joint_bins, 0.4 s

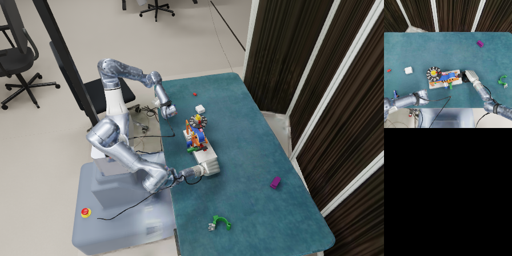R joints 41 -99 15 -66 -66 40 7, 433 -126 18, -15 83 -54, 98 18 0, 0, tips -16 102 93, -38 109 128, -34 77 77, -48 82 64, -65 80 58. L joints -64 -111 -30 -62 -60 116 -16, 274 381 40, 57 30 -76, -46 89 0, 31, tips -5 98 117, 12 120 146, 13 82 71, 32 78 72, 49 80 66. Camera 225 -829 1142, 12 65 -75, 98 -19 -1

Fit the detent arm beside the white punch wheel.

128 128 128 128 128 128 128 0 128 128 128 128 128 128 128 128 128 128 128 128 128 128 128 126 120 132 150 131 116 138 91 128 128 128 128 128 128 128 128 128 128 128 128 128 128 128
